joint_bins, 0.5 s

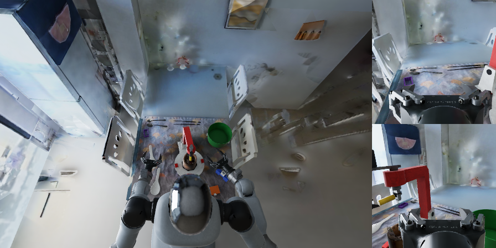R joints -105 57 41 128 30 -10 -27, 391 -160 232, 78 60 -17, 60 -80 -6, 84. L joints 110 -73 -35 -128 -16 15 -2, 414 239 143, 94 -11 -32, -12 -99 -1, 102. Camera -87 26 1425, 50 -1 -87, 3 -100 2

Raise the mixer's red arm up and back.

163 94 124 110 162 132 66 166 128 128 128 128 128 128 128 255
